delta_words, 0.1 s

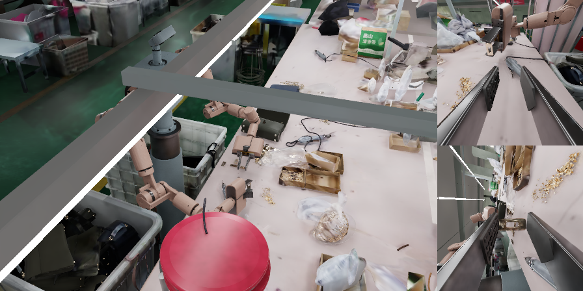R 142 1173 1383, 48 23 85, 5 96 -29, 38. L 119 1174 1529, -26 26 -93, -96 1 27, 31. Camera 1286, 0 56 83, 100 0 0

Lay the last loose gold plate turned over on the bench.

R left 5 up 6 away 11 tipaway 5 cw 2 tipleft 1 close 7 L right 1 up 5 near 10 tipnear 4 tipleft 2 close 1
